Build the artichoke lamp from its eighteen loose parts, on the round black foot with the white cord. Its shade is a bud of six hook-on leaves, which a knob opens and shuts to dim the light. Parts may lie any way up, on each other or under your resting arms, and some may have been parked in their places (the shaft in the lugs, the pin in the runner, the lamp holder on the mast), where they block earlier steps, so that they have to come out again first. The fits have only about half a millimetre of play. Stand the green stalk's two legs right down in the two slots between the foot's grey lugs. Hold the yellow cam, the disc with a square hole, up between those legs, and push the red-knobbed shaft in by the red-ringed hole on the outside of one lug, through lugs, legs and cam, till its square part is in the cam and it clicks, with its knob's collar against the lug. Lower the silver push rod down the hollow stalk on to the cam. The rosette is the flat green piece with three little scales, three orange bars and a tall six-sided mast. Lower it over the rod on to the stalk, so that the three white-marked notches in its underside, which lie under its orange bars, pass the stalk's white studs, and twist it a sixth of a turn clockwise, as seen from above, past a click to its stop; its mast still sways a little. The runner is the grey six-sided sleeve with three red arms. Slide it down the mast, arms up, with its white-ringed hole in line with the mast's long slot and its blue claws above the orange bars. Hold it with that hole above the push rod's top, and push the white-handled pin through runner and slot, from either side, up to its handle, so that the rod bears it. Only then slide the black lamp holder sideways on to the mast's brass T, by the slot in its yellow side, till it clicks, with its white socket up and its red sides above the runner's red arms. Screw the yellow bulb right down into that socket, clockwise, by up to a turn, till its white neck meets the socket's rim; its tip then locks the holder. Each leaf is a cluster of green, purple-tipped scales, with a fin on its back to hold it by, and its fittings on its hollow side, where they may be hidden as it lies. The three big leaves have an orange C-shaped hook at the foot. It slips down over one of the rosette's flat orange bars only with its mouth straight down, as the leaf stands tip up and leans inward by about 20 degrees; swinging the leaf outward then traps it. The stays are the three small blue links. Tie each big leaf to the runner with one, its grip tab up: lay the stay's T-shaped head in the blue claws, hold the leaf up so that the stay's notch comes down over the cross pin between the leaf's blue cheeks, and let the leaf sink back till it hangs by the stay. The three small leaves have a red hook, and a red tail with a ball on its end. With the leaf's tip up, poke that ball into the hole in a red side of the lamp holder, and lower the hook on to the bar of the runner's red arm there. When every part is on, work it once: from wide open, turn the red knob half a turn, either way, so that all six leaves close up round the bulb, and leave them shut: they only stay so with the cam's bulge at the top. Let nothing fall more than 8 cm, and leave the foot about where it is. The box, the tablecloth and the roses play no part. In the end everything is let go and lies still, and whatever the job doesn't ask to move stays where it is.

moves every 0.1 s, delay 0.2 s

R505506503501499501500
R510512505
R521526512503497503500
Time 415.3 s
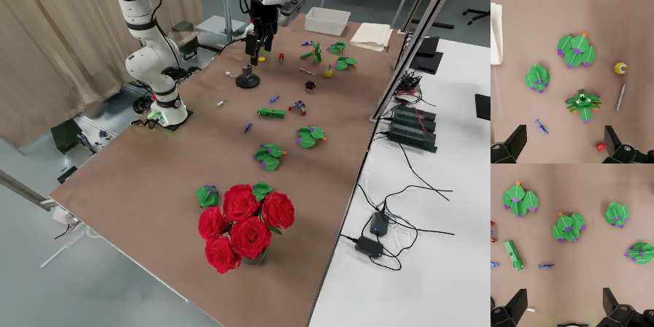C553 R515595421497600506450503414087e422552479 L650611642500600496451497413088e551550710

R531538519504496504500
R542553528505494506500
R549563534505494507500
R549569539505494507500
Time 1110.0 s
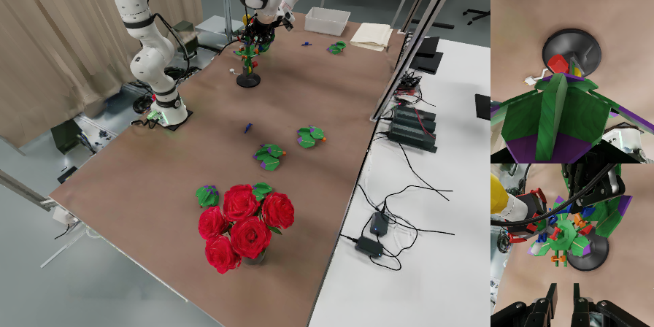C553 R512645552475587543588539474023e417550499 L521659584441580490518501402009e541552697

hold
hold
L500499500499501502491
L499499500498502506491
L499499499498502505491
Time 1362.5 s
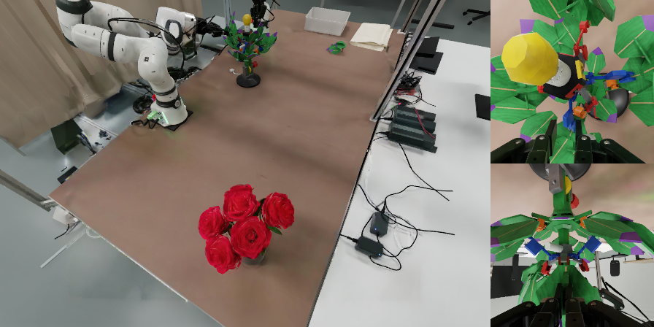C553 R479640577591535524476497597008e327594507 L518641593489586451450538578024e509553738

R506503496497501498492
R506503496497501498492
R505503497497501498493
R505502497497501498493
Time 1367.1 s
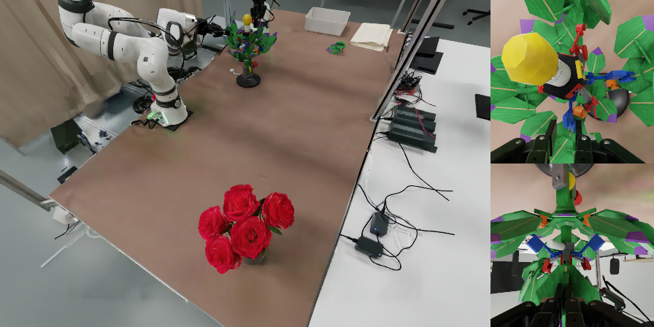C553 R480640577591533523476499597008e328595510 L518641593489586451450538578024e509553738

R500502499
R500502499
R500502499
R500502499
R500502499
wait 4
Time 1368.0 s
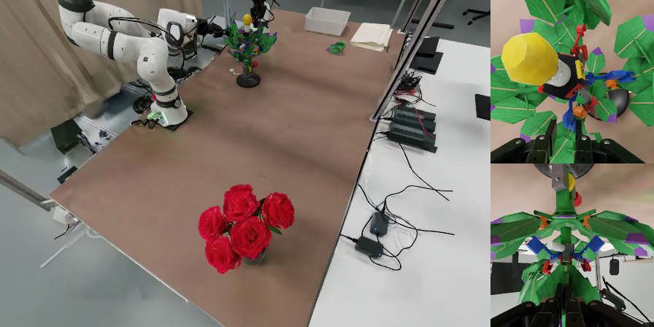C553 R480640577591534524475499597008e328594510 L518641593489586451450538578024e509553738

hold
hold
hold
hold
hold
hold
hold
hold
hold
R500499499
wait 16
R501500498
R502500498
R503500499
R504500499
R505501500
R507501500
R508501501
R508501502
R507502504
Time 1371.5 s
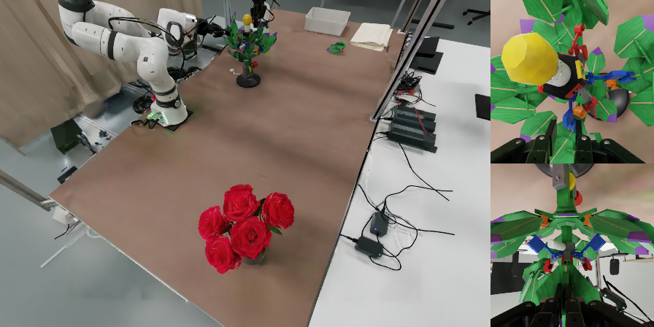C553 R481640576591533523476499597008e328593510 L518641593489586451450538578024e509553738

R505503506
R503503507
R502503508
R502502508
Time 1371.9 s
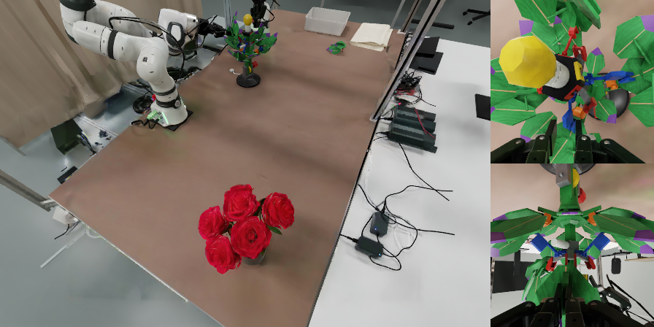C553 R482640575592533523477499597008e329593512 L518641593489586451450538578024e509553738

R502502508
R502502508
R502502508
R502502508
R502502508
R502502508
R501502508
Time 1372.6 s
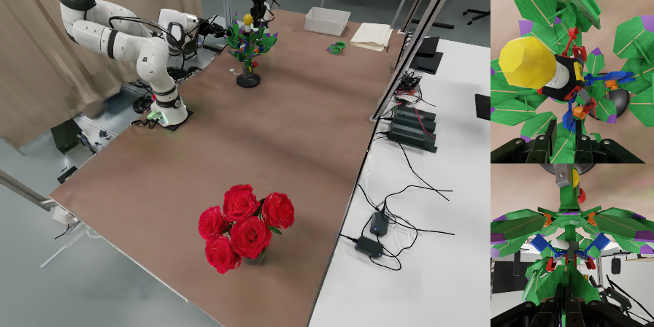C553 R482640575592533523476499597008e329592512 L518641593489586451450538578024e509553738

R501502507
R501501506
R501501504
R501500503
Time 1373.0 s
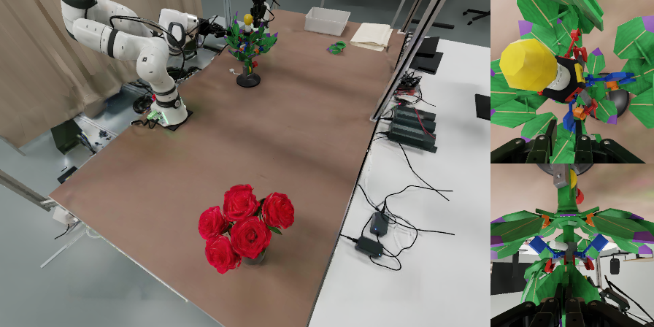C553 R482640576591534524476498597008e330591513 L518641593489586451450538578024e509553738

R500500503
R498500503
R498500503
R498500503
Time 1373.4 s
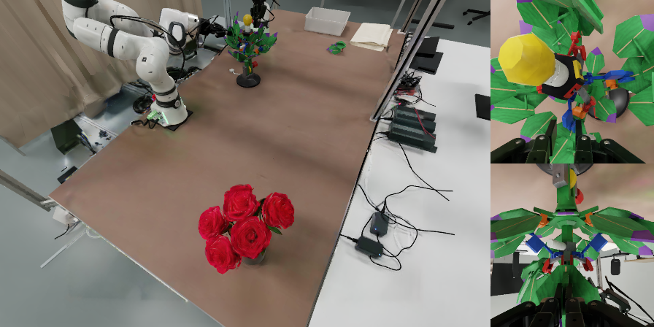C553 R483640576591534523476498597008e331590514 L518641593489586451450538578024e509553738

R498500503
R498500503
R498500503
R498500502
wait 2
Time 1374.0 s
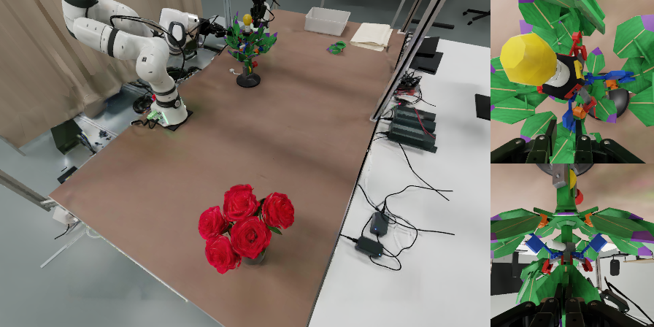C553 R483640577591534523475499597008e331590514 L518641593489586451450538578024e509553738

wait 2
R500499500
R501499499
R502499499501499500493
R503499499
R504500498
R503500497
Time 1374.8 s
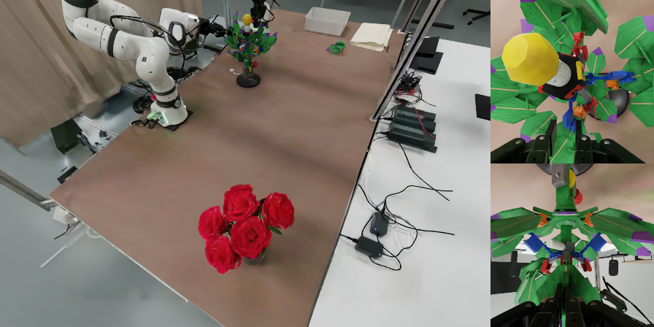C553 R483640577591534524474500597008e331590514 L518641593489586451450538578024e509553738

R502500497
R501500498
R501500498
R501500498
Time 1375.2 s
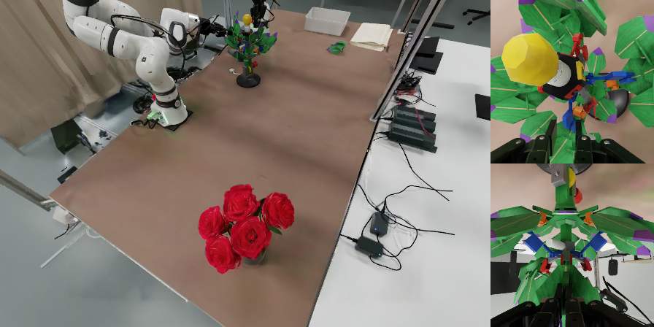C553 R483640577591534524474499597008e332589515 L518641593489586451450538578024e509553738

R501500498
R501500498
R501500498
R501500498
R501500498
R500501498
R500501498
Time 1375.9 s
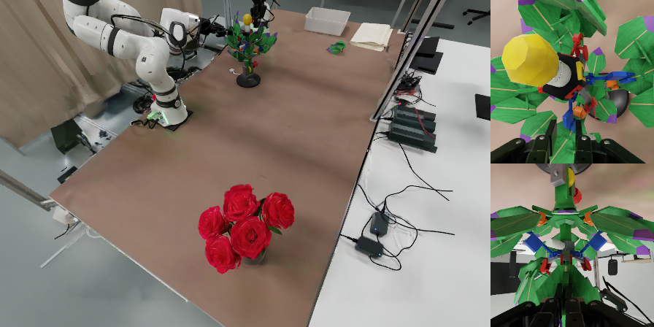C553 R484640577591534525474499597008e333588515 L518641593489586451450538578024e509553738

R500500498
hold
hold
R499503499501500496493
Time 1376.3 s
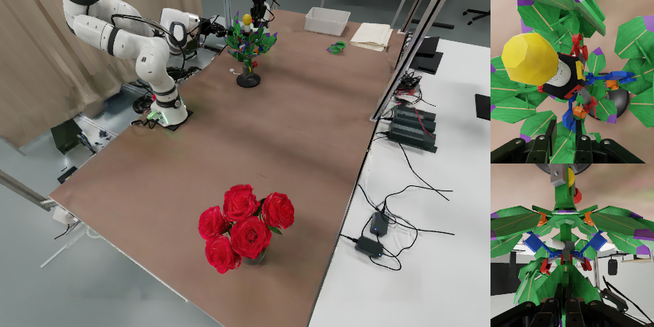C553 R484640577591534525474498597008e333588516 L518641593489586451450538578024e509553738

R499505499502500492493
R499508500503501489493
R500508499503502487493
R501502497502503488492
R502496496501503490492
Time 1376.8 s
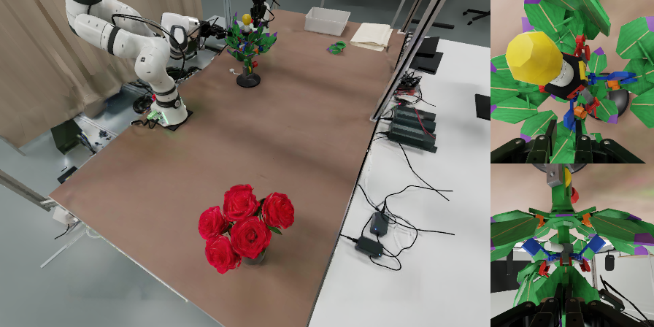C553 R483643578592529527472497596008e332591519 L518641593489586451450538578024e509553738

R502491496501503492493e486533503
R502490497501503494493
R502490497501502495493
R502490498500502495493
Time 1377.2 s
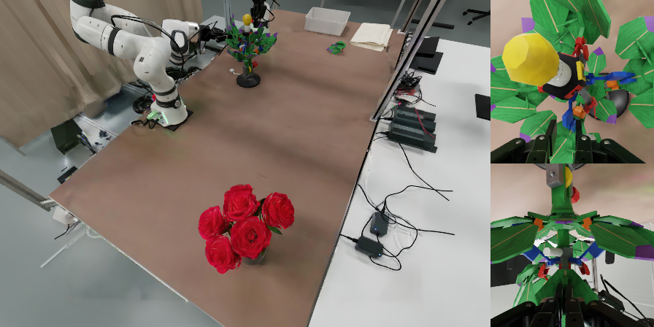C553 R483645578593525527473497596008e331596523 L518641593489586451450538578024e509553738

R502491499500502495493
R502491499500502495493
R501491499499502495493
R501491499499502495493
R501491499499502495493
R501491499499502495493
R501491499499502495493
R502491499500502495493
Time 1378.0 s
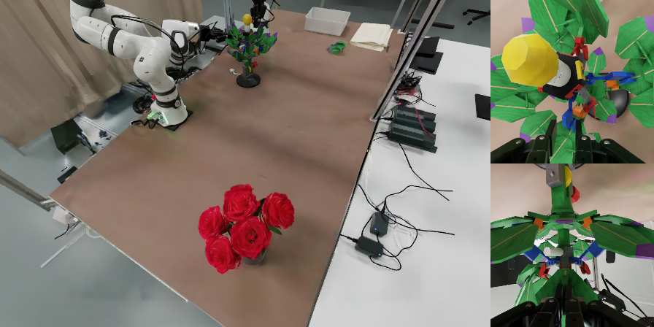C553 R483645577593525526473497596008e331597523 L518641593489586451450538578024e509553738

R502491499500501495493
R502491499500501496493
R502491498501501497493
R502491498501501497493
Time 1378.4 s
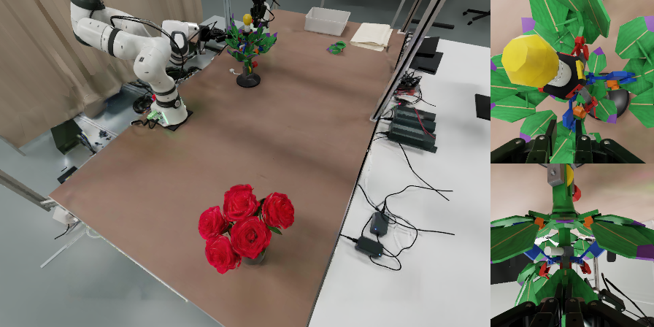C553 R483645578594524526474499597008e330599523 L518641593489586451450538578024e509553738

R502491499501501497493
R502491499501501497493
R502491499501501497493
R501491499501500497493
R501492499502500497493
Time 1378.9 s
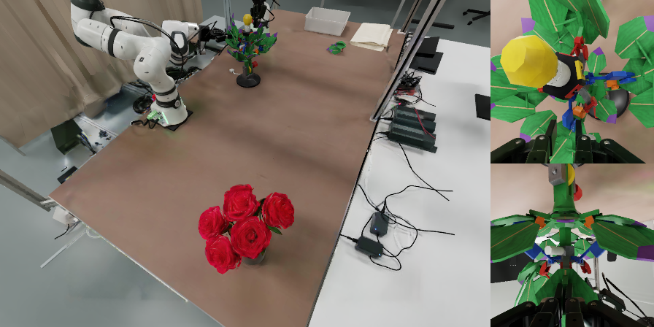C553 R483644577594523525474499597008e329600523 L518641593489586451450538578024e509553738

R501493499
R501493499
R501493499
R501493499
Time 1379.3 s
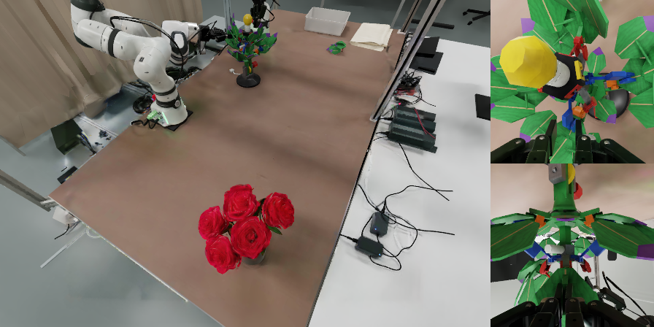C553 R483644577594523525475499597008e329600523 L518641593489586451450538578024e509553738

R501493499
R501493499
R501494499
R501495499
R501497499
R501499499
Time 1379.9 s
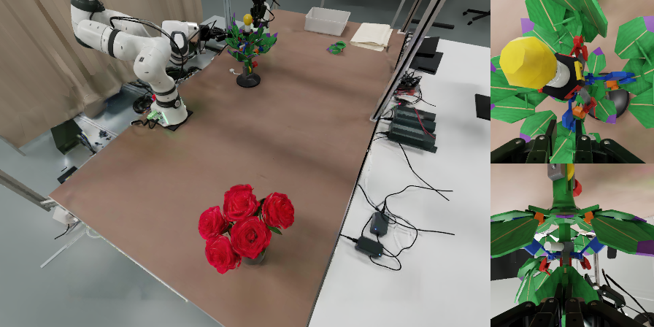C553 R483643577594521525474499597008e329601523 L518641593489586451450538578024e509553738

hold
hold
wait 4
R500501498
R500501498
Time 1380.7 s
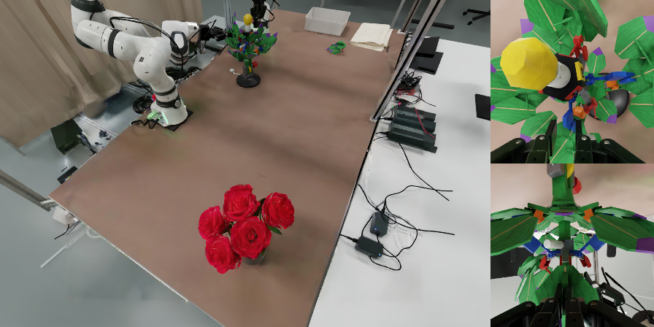C553 R483642578594520526474498597008e329601523 L518641593489586451450538578024e509553738

hold
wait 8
R499502500500501499493
R500503500500501497493
R500504501501501495493
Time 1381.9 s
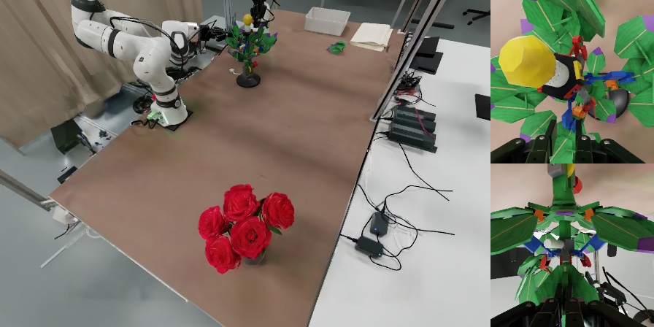C553 R483642577595520525474498597008e328603523 L518641593489586451450538578024e509553738

R501504501501501493493
R502503501501501492493
R503503502501502492493
R504503503501502492493
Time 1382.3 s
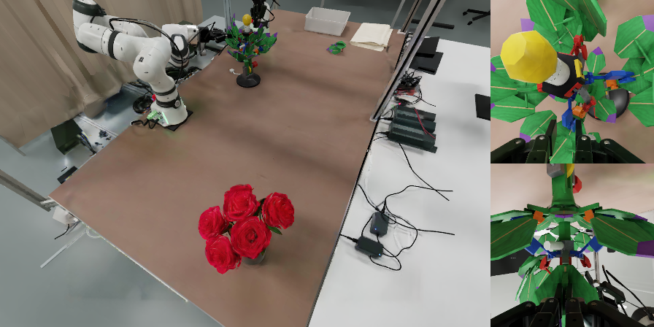C553 R483644577596515526474498597008e327609524 L518641593489586451450538578024e509553738

R504503504501502493493e496542506
R504503504501502495493e498529506
R504502504
R504502504
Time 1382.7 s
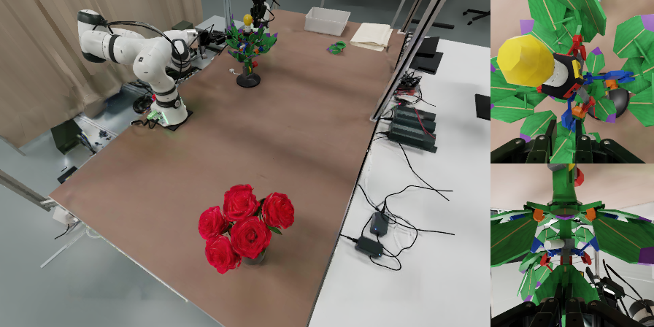C553 R483644576596507525475498597008e325620525 L518641593489586451450538578024e509553738

R504501504
R503501503
R503501503
R503501503
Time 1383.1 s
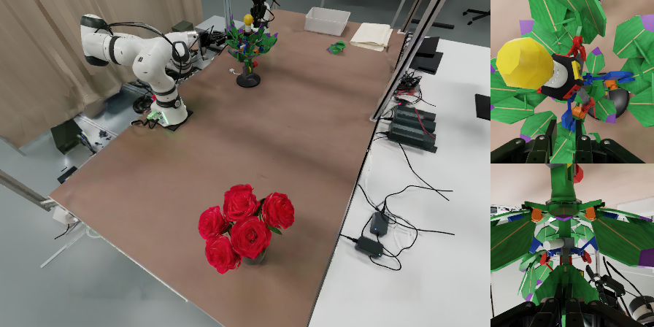C553 R483644577597505525475497597008e325623525 L518641593489586451450538578024e509553738

R503501503
R503501503
R503501503
R502501503
R502501503
R501501502
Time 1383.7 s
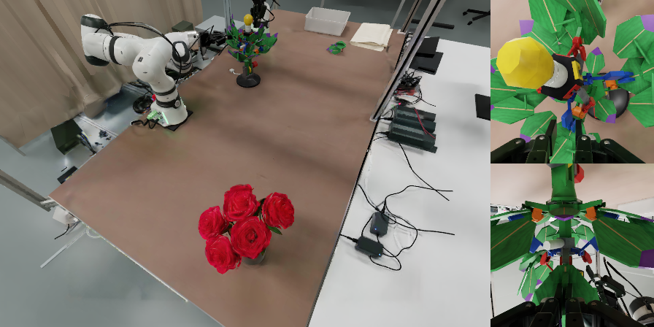C553 R484645577597505524476499597008e325623526 L518641593489586451450538578024e509553738

R500500502
hold
R499500502
R499500502
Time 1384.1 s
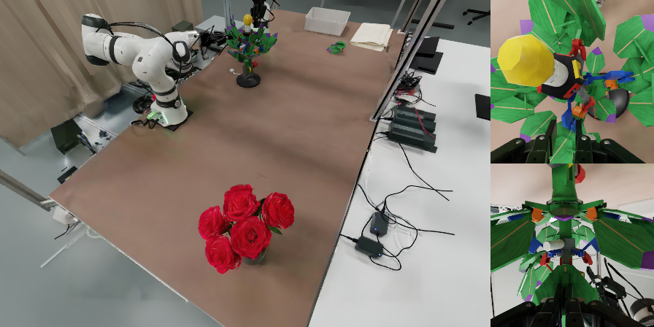C553 R484645577597506524476499597008e325623526 L518641593489586451450538578024e509553738

R499500502
R499500502
R499500502
R499500502
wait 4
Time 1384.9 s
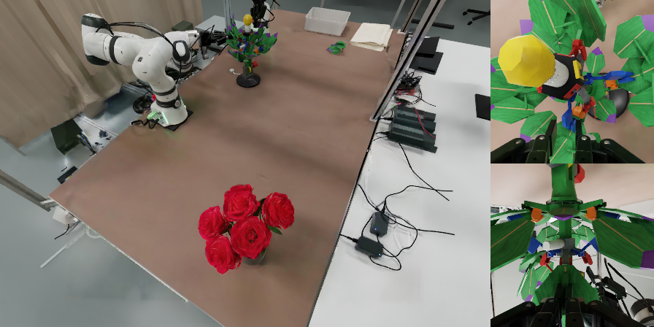C553 R484644577597506524476499597008e325623526 L518641593489586451450538578024e509553738

hold
R498501499
R498501499
R498501499
R498501499
R498501499
R498501499
R499501498
R500500498
R500500497
R500500497
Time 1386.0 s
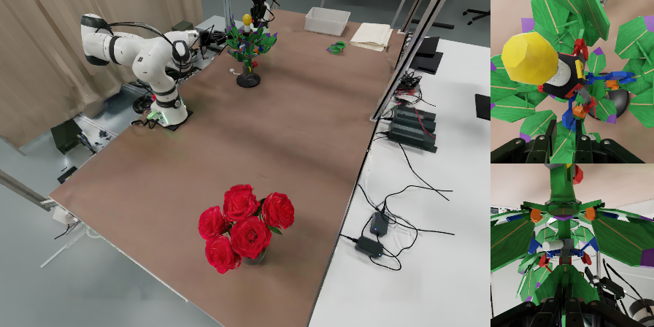C553 R484644577597506524476499597008e325623526 L518641593489586451450538578024e509553738

R500500497
R500500497
R500500497
R500500497
R500500497
R500501498
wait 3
R500502499500500497493
R500503500501500495493
R500504500501500493493
R501504502501501491493
R503504503501501491493
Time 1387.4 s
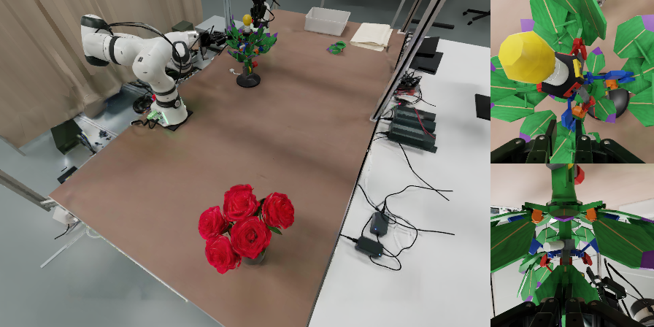C553 R483645577597505524476498597008e324627525 L518641593489586451450538578024e509553738

R504504503502501490493e501574483
R504504504502501490493
R504504504502501490493
R504504504502501492493
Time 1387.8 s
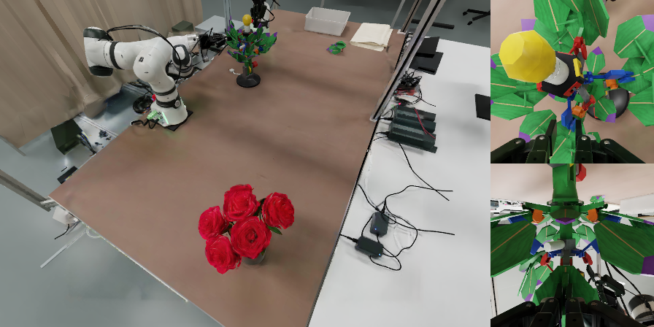C553 R483646577597498523477499597008e323639520 L518641593489586451450538578024e509553738

R505503503502500494493e509549486
R505502503501500496493
R505503504500500497493
R505503504
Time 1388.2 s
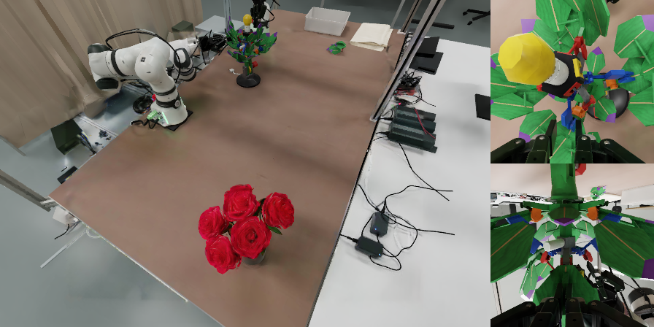C553 R483646577597493523477498597008e324651514 L518641593489586451450538578024e509553738

R505503503
R505503502
R505503502
R505503502
R505503502
R505503502
R505502502
R505501502
